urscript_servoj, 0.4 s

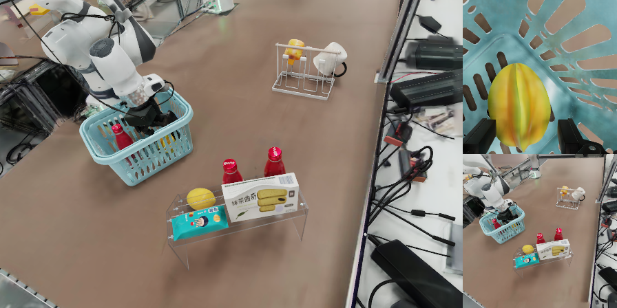R joints -3 -10 -19 -169 18 165 -144, 336 -122 59, 14 9 -99, 95 26 16, 64. Camera 876 -620 727, -33 57 -75, 91 39 -11
servoj([-0.0536, -0.1747, -0.3336, -2.9458, 0.3103, 2.8824, -2.5186])
rq_move(0)

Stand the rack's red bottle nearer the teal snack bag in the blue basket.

servoj([-0.2144, -0.4597, -0.2384, -2.9413, 0.0863, 2.6013, -2.3364])
rq_move(24)
